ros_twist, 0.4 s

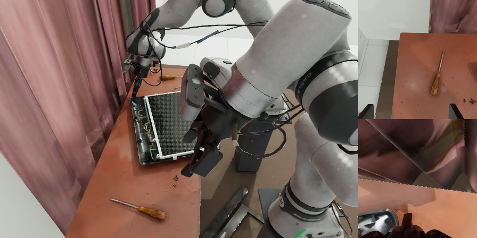R 647 -357 34, 32 34 -88, 12 -94 -32, 0. L 351 368 413, 49 2 -87, 0 -100 -3, 89. Camera 349 691 811, 4 -74 -67, -100 -5 0

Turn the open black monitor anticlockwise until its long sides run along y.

right_twist: {linear: {x: 0.011, y: -0.051, z: 0.018}, angular: {x: -0.05, y: -0.02, z: 0.00}}
right_gripper: {position: 0.000}
left_twist: {linear: {x: 0.000, y: 0.000, z: 0.000}, angular: {x: 0.00, y: 0.00, z: 0.00}}
left_gripper: {position: 0.089}
